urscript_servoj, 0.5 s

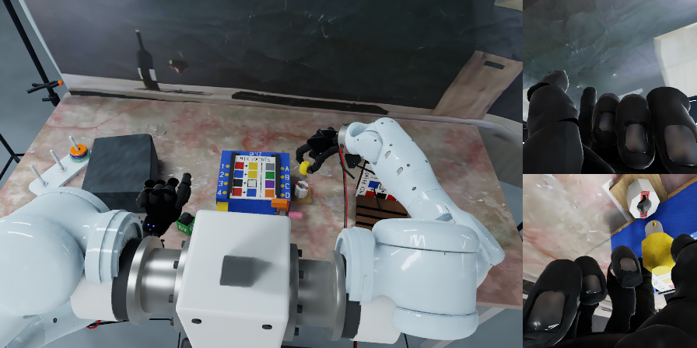R joints -54 -52 51 -77 -41 -31 32, 493 -138 130, -38 40 -83, -89 -39 21, 26, tips -30 -122 202, -6 -159 189, -7 -127 124, 12 -123 117, 18 -112 91. L joints 120 -48 -65 -106 81 39 68, 317 157 249, 82 -53 -20, 25 3 97, 28, tips -9 128 210, 7 154 199, 4 121 123, 13 120 110, 28 119 94. Camera -191 -32 915, 64 2 -77, 7 -100 3
servoj([-0.9383, -0.9137, 0.8926, -1.3410, -0.7105, -0.5405, 0.5619]) # right
rq_move(186) # right
set_thumb([-0.030, -0.122, 0.202]) # right
set_index([-0.006, -0.159, 0.189]) # right
set_middle([-0.007, -0.127, 0.124]) # right
set_ring([0.012, -0.123, 0.117]) # right
set_little([0.018, -0.112, 0.091]) # right
servoj([2.0899, -0.8374, -1.1300, -1.8520, 1.4096, 0.6888, 1.1817]) # left
rq_move(176) # left
set_thumb([-0.009, 0.128, 0.210]) # left
set_index([0.007, 0.154, 0.199]) # left
set_middle([0.004, 0.121, 0.123]) # left
set_ring([0.013, 0.120, 0.110]) # left
set_little([0.028, 0.119, 0.094]) # left

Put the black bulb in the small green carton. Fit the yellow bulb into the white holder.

servoj([-1.0047, -0.8988, 0.8610, -1.3782, -0.9092, -0.5038, 0.3846]) # right
rq_move(255) # right
rq_move(169) # left
set_index([0.008, 0.153, 0.199]) # left
